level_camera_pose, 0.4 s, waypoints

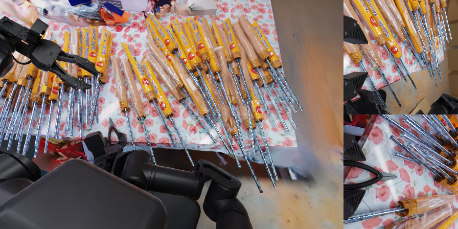R -249 737 205, -25 70 66, 94 0 35, 54. L -287 535 364, 72 67 -16, -21 0 -98, 52. Camera 753, 0 92 39, 100 0 0
R438684301475570566594500535054 L428634341572567484479500402052

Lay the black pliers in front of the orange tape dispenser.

R443669305475570566594500535013 L433635339572567484479500402053
